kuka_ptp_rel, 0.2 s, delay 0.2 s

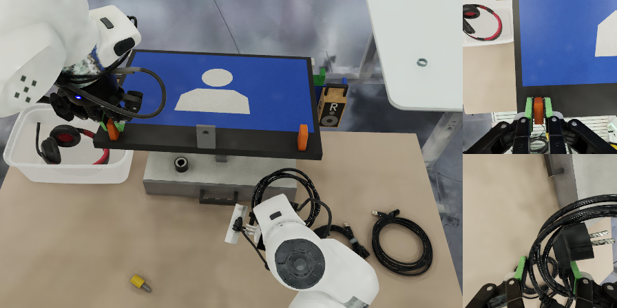R joints 17 -25 19 -152 -25 152 -16, 421 -154 159, 53 -2 -85, 81 -27 52, 51. L joints -26 -8 -4 -83 5 86 -25, 468 160 464, 21 -1 -98, -4 -100 0, 13. Camera 24 -54 1009, 58 2 -82, 3 -100 0

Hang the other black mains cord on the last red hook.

R: PTP_REL {A1 -5.64, A2 2.40, A3 6.33, A4 2.51, A5 -8.77, A6 1.48, A7 9.31}
R: GRIP(10.8)
L: GRIP(0.3)
